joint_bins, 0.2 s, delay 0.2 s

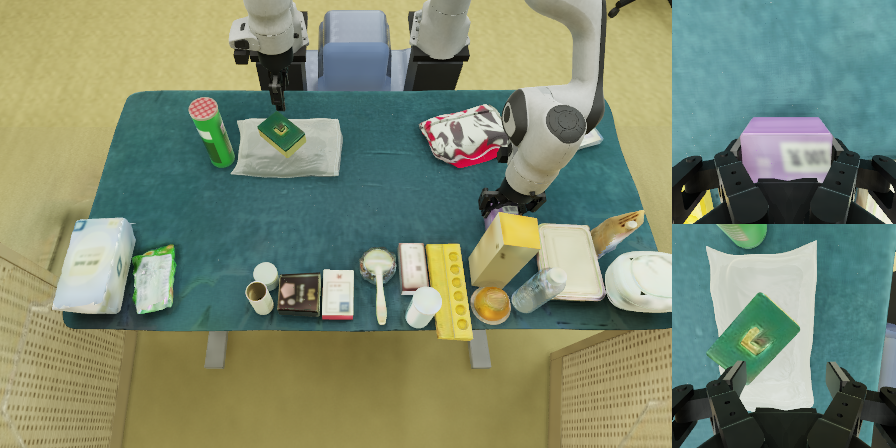R joints -5 -21 14 -160 8 140 49, 364 -201 177, 0 0 -100, -100 4 0, 70. L joints 9 34 -3 -110 2 144 143, 620 324 50, 0 0 -100, 5 100 0, 63. Camera 1109 -68 957, -45 0 -89, 0 100 0

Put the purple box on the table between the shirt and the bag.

128 128 128 128 128 128 128 210 120 122 127 116 129 134 119 71
